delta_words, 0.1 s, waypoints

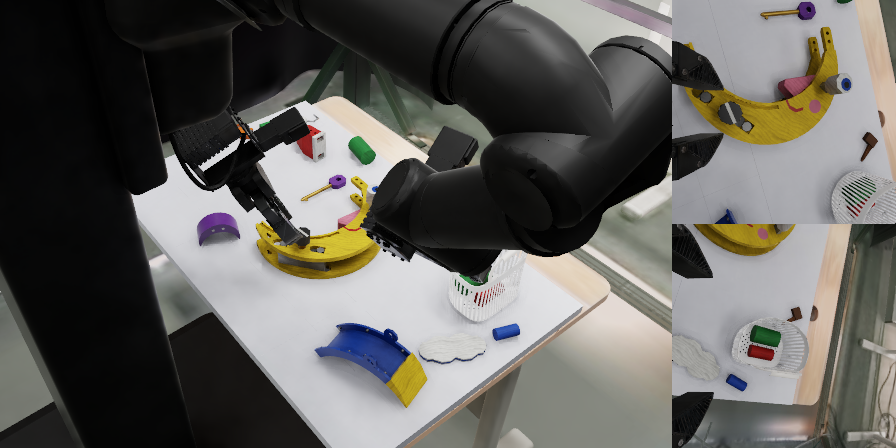R 165 722 706, 34 82 46, 80 1 -60, 108. L -76 795 851, 42 89 17, 37 0 -93, 48. Camera 898, 0 68 73, 100 0 0

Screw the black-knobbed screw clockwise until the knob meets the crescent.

R right 0 tipaway 0 L right 9 up 4 away 4 tipnear 2 ccw 1 tipleft 4 open 2
